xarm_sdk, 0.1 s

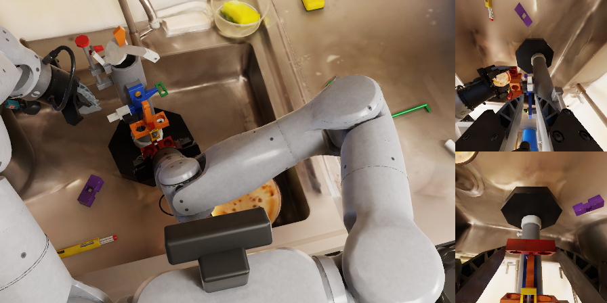R 416 72 170, 71 20 -68, -27 96 1, 73. L 464 165 325, 12 -47 -87, 97 25 0, 18. Camera -71 19 1115, 43 -9 -90, -21 -98 0
right.set_servo_cartesian([415.9, 72.2, 169.6, 179.6, 47.3, -164.8])
right.set_gripper_position(751)
left.set_servo_cartesian([463.9, 165.3, 324.8, 180.0, 29.0, 104.6])
left.set_gripper_position(183)

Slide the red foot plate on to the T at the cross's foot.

right.set_servo_cartesian([417.3, 72.1, 171.1, 178.9, 47.0, -164.7])
right.set_gripper_position(328)
left.set_servo_cartesian([463.8, 165.1, 324.6, 180.0, 29.0, 104.6])
left.set_gripper_position(186)
